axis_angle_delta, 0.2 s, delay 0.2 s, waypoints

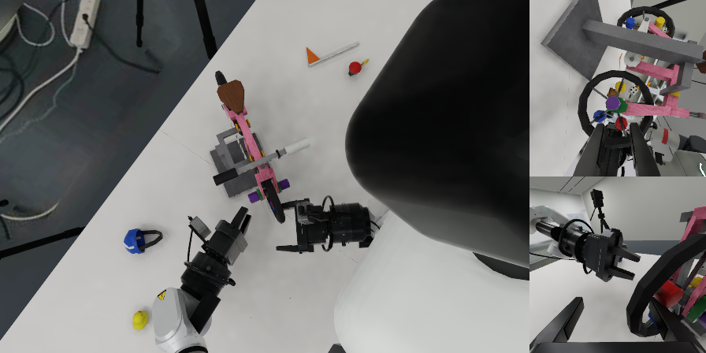R 160 81 125, 76 62 -19, 59 -79 -17, 86. L 243 105 131, 16 -95 -27, 32 -21 92, 31. Camera 187 109 928, 9 -13 -99, -82 -57 0

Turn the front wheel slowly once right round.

right position: 0.6 -0.4 2.3; rotation: 0.86 0.14 -0.49 8.8; gripper: 8.5
left position: 0.0 0.0 0.0; rotation: -0.86 0.50 0.04 0.5; gripper: 3.2
